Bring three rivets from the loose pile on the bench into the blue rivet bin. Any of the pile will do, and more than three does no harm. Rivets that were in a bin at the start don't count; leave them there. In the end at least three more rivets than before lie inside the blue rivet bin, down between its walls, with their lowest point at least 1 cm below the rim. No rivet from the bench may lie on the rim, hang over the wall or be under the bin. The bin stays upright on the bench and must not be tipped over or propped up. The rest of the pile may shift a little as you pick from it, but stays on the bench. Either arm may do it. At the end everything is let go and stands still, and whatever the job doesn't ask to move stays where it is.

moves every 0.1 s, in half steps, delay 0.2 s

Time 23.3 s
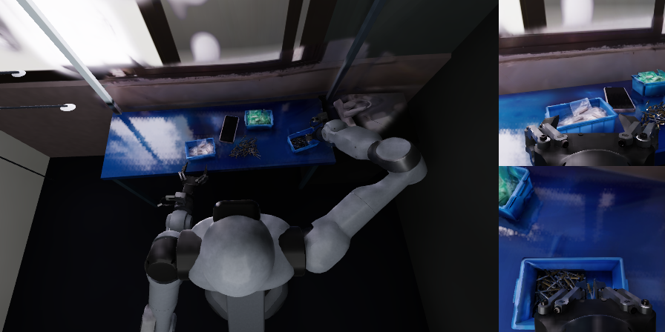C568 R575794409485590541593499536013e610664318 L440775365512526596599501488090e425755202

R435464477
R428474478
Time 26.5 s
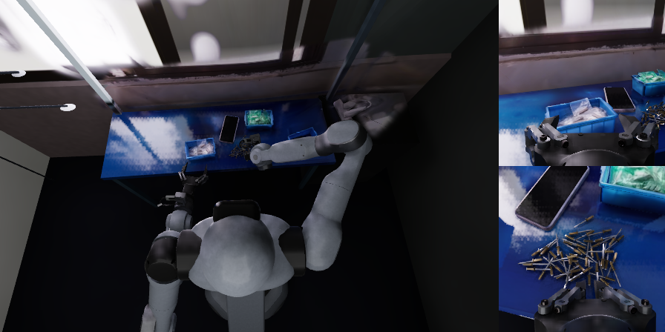C568 R503801386487590542596500529013e581674342 L440775365512526596599501488090e425755202

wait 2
R500504500
R500506500
hold
R502504498
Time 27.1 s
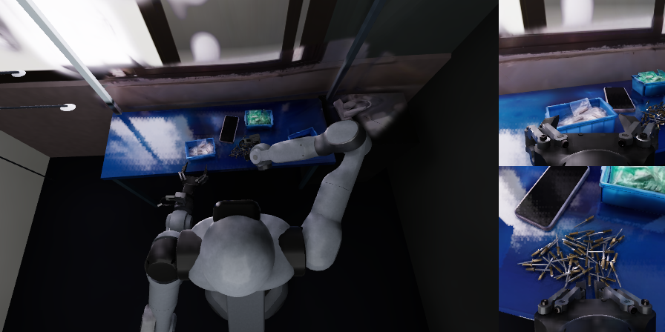C568 R503802386487590543596500529013e581675342 L440775365512526596599501488090e425755202

R502504498
R502504498
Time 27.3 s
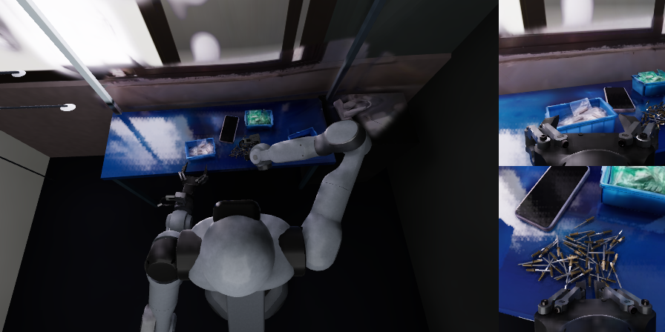C568 R503802387487590543596500529013e581675342 L440775365512526596599501488090e425755202

R502502498
R502502498
R502504498
hold
R502502498498500500487
R502502498498500500487
R500502498500500500494
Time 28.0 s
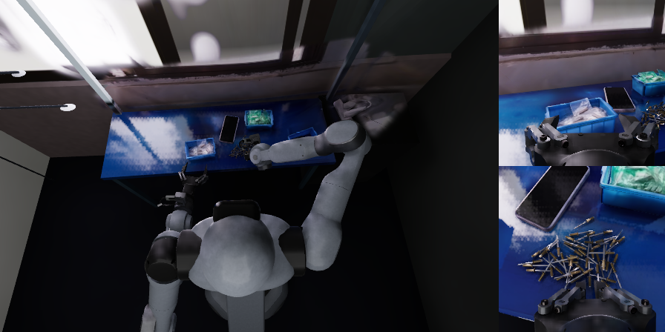C568 R503802387487590543596500529010e581675342 L440775365512526596599501488090e425755202

hold
hold
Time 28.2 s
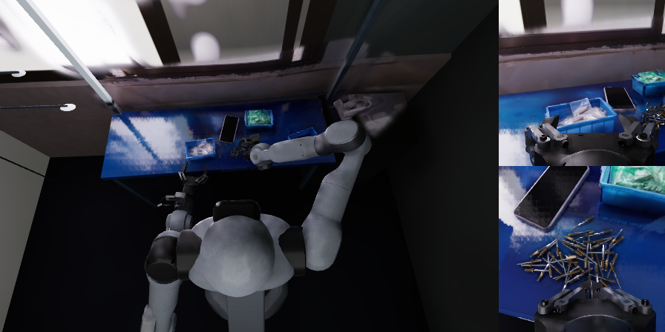C568 R503802387487590542596500529003e581675342 L440775365512526596599501488090e425755202

hold
R509480481
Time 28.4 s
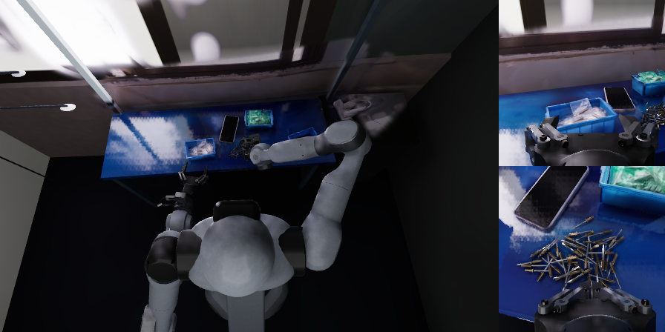C568 R503802387487590543596500529003e581675342 L440775365512526596599501488090e425755202

R517462464
R532430476498500500499
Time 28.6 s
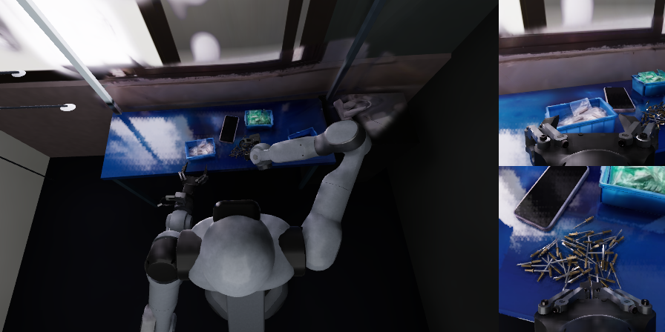C568 R503802386487590542596500529003e581674341 L440775365512526596599501488090e425755202

R543408496
R527434512e550474463
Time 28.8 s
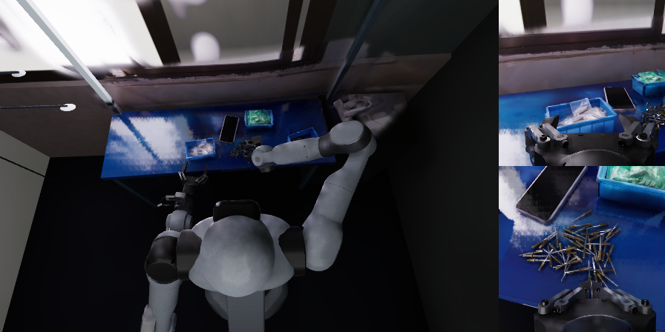C568 R505800382488590542596500529003e583673340 L440775365512526596599501488090e425755202

R505474505e522502487
R494494497
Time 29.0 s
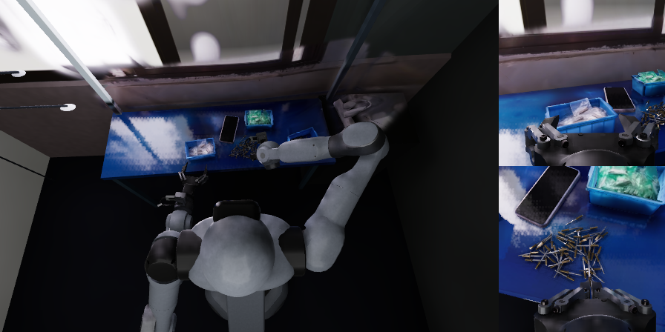C568 R511790382488590541596499529003e590667335 L440775365512526596599501488090e425755202

R496494501
R495494505
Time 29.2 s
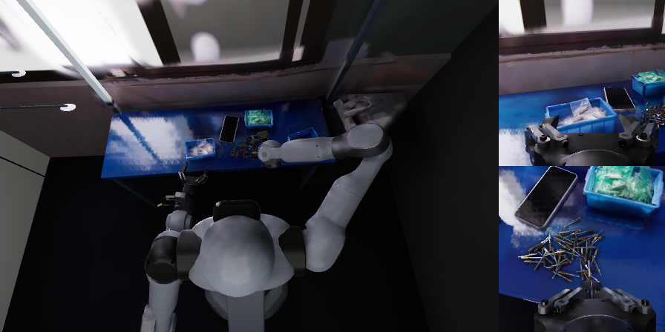C568 R511789382488591541596500529003e592667334 L440775365512526596599501488090e425755202

R495494505
R497494504
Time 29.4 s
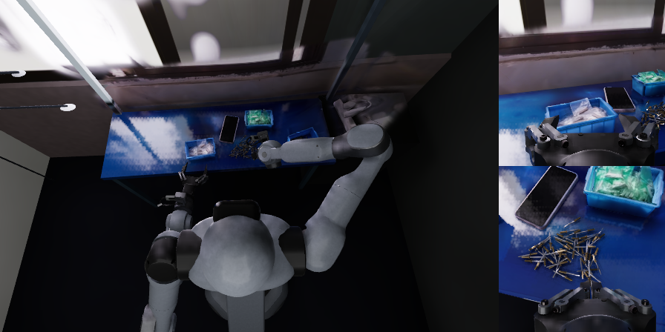C568 R511789382488590541596500529003e592667334 L440775365512526596599501488090e425755202

hold
hold
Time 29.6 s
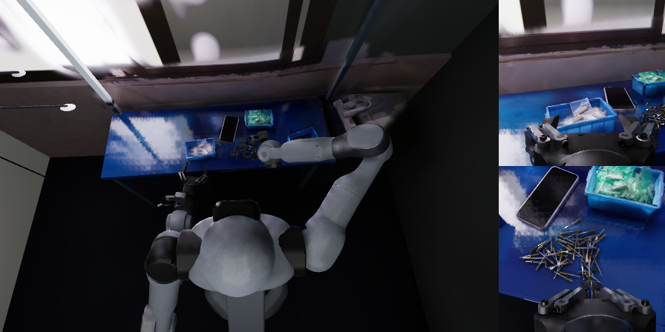C568 R511788382488590541596500529003e592667334 L440775365512526596599501488090e425755202

R527490510
R554480518498500500499
R569476524
R571484526
